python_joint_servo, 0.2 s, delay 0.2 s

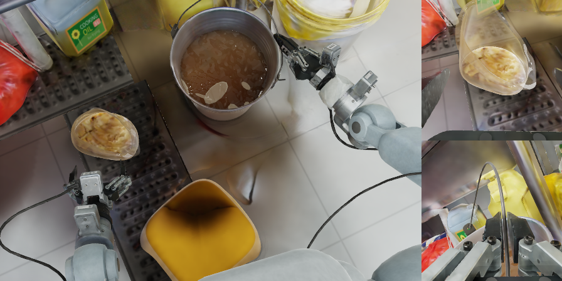R joints -46 35 -25 77 90 29 -25, 588 -264 324, 89 46 -2, 40 -79 -46, 8. L joints 91 -76 -29 -116 -9 29 2, 433 214 245, 83 -11 -55, -14 -99 -1, 101. Camera 107 37 1437, 25 -7 -97, -28 -96 0
right.servo_j([-0.796, 0.608, -0.441, 1.352, 1.565, 0.502, -0.428])
right.gripper.move(0.008)
left.servo_j([1.590, -1.329, -0.509, -2.022, -0.165, 0.512, 0.032])
left.gripper.move(0.101)

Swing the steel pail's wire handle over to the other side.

right.servo_j([-0.803, 0.672, -0.388, 1.249, 1.818, 0.315, -0.562])
right.gripper.move(0.006)
